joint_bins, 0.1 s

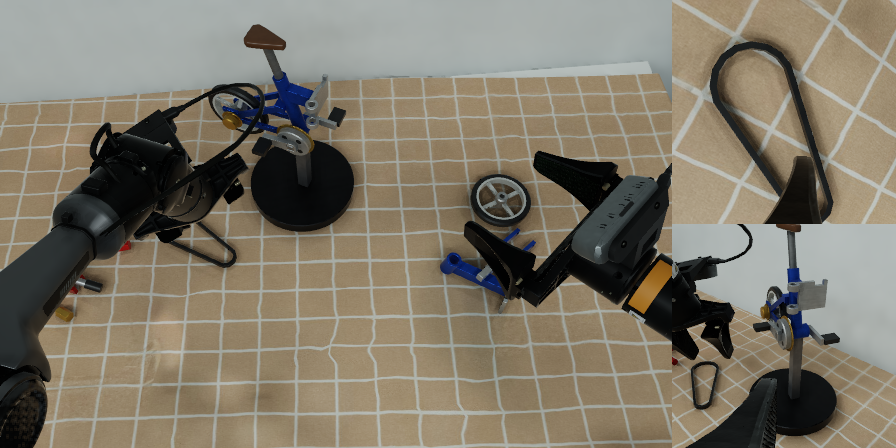R joints -5 65 -25 -66 -48 47, 307 -177 249, 78 61 -15, 62 -78 3, 99. L joints -20 112 -82 4 41 -51, 439 133 83, 38 -10 -92, 38 -89 25, 59. Camera 12 26 776, 48 -6 -88, -13 -99 0

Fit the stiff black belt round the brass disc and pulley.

128 128 128 128 128 128 255 127 133 119 130 142 111 151
